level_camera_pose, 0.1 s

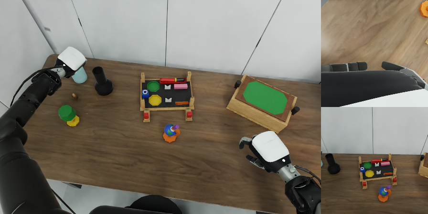R 302 749 232, -35 93 7, -51 -26 82, 26, tips -55 130 169, -52 174 165, -39 119 98, -57 126 97, -77 128 95. L -373 778 617, -19 96 19, 67 -2 75, 61, tips 61 111 172, 56 194 164, 41 124 102, 57 127 101, 77 129 98. Camera 846, 0 88 48, 100 0 0
R575687308465593507449474582026t500500500i500500500m500500500r500500500l500500500 L407695404481596519567498575061t500500500i500500500m500500500r500500500l500500500

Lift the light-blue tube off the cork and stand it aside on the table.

R575687308465593507449474582031 L406695404481596518566499575015
